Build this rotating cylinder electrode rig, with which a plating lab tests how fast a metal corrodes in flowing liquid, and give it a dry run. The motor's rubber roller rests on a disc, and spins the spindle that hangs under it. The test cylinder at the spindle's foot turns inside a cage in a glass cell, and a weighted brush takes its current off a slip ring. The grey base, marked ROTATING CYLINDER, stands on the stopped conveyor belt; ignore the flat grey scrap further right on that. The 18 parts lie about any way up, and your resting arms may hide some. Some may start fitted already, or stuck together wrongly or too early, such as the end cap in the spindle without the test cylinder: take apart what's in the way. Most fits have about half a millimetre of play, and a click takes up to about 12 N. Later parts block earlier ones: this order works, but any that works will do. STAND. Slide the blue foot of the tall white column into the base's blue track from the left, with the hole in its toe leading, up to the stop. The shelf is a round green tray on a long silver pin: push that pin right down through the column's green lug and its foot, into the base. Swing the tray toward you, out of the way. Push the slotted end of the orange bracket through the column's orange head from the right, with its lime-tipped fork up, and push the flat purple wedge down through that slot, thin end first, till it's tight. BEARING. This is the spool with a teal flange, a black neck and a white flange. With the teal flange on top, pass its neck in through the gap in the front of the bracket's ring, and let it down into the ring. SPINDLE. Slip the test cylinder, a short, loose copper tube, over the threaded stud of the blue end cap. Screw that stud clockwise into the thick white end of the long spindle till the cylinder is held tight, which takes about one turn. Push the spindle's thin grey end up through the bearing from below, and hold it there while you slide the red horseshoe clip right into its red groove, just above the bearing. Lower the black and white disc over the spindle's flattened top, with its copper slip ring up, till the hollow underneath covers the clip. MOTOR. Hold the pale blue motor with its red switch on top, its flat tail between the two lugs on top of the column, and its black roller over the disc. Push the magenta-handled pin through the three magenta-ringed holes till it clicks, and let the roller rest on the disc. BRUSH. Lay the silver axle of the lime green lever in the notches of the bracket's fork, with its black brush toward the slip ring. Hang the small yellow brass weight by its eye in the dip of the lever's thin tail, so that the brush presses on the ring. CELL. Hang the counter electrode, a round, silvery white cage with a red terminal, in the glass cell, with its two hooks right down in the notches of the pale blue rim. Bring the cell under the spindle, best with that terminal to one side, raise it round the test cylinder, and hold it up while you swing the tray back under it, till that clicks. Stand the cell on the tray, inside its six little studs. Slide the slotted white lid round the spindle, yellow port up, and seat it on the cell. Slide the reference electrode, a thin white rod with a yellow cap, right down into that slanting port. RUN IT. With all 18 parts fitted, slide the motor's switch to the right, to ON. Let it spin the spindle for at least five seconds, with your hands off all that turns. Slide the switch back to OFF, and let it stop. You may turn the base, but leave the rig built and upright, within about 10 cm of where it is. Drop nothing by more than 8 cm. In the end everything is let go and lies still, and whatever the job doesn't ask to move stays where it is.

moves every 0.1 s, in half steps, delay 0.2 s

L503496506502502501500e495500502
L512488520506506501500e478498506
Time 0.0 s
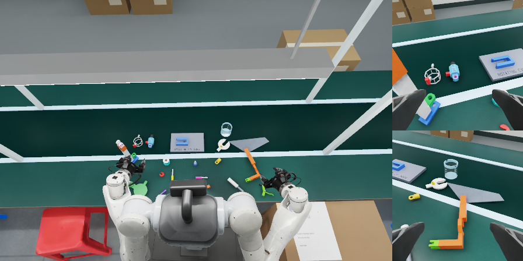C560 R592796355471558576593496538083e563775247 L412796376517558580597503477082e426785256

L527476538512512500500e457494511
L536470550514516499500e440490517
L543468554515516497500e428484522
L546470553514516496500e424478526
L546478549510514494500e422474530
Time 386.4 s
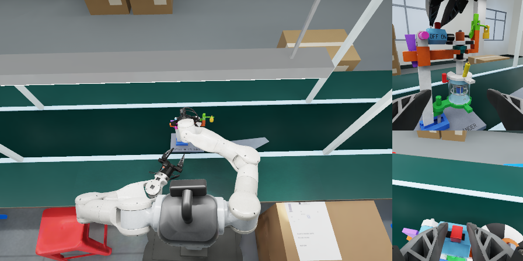C560 R477772429486565575598500519026e555750352 L471797386548506587588500452069e378754300

hold
hold
hold
hold
hold
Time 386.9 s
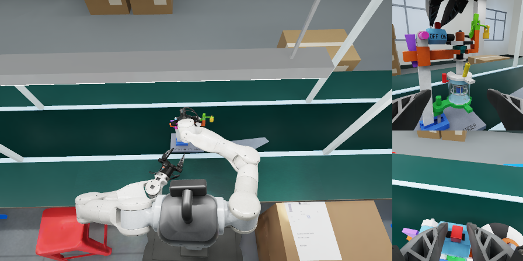C560 R477772429486565575598500519026e555750352 L471797386548506587588500452069e378754300

hold
hold
hold
hold
hold
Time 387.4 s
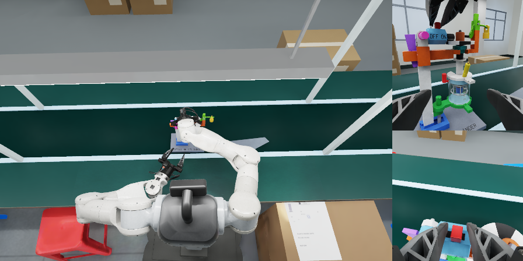C560 R477772429486565575598500519026e555750352 L471797386548506587588500452069e378754300

hold
hold
hold
hold
hold
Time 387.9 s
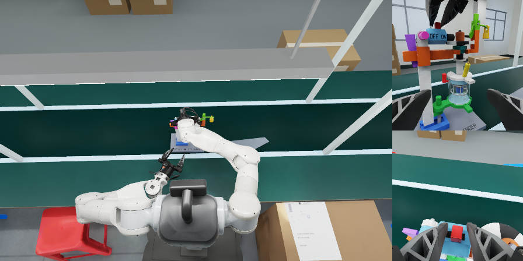C560 R477772429486565575598500519026e555750352 L471797386548506587588500452069e378754300

hold
hold
hold
hold
hold
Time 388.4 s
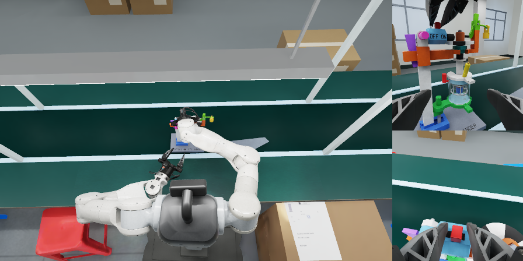C560 R477772429486565575598500519026e555750352 L471797386548506587588500452069e378754300

hold
hold
hold
hold
hold
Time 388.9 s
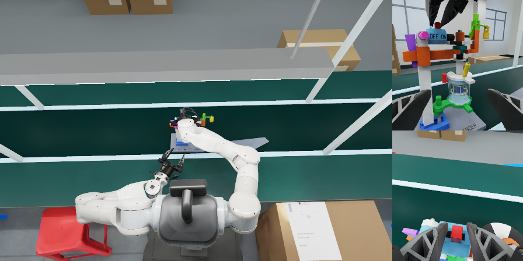C560 R477772429486565575598500519026e555750352 L471797386548506587588500452069e378754300

hold
hold
hold
hold
hold
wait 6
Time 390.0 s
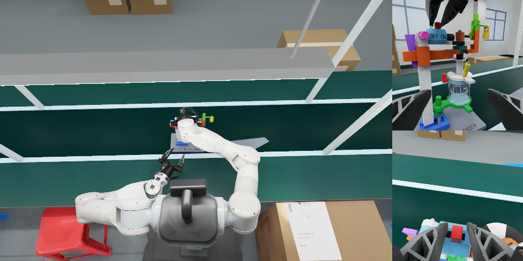C560 R477772429486565575598500519026e555750352 L471797386548506587588500452069e378754300

hold
hold
hold
hold
hold
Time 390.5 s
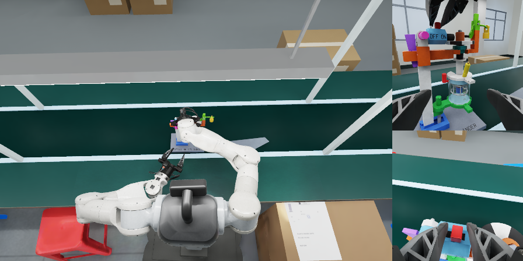C560 R477772429486565575598500519026e555750352 L471797386548506587588500452069e378754300

hold
hold
hold
hold
hold
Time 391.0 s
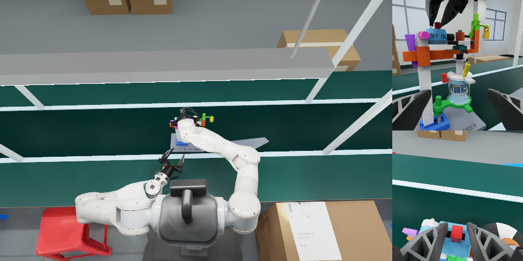C560 R477772429486565575598500519026e555750352 L471797386548506587588500452069e378754300

hold
hold
hold
hold
hold
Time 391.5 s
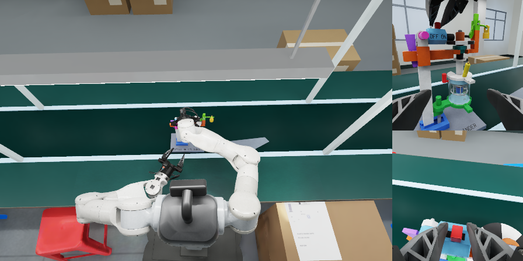C560 R477772429486565575598500519026e555750352 L471797386548506587588500452069e378754300

hold
hold
hold
hold
hold
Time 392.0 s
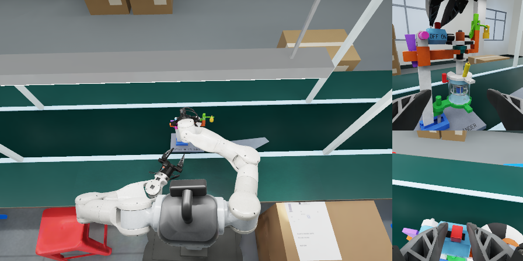C560 R477772429486565575598500519026e555750352 L471797386548506587588500452069e378754300

hold
hold
hold
hold
hold
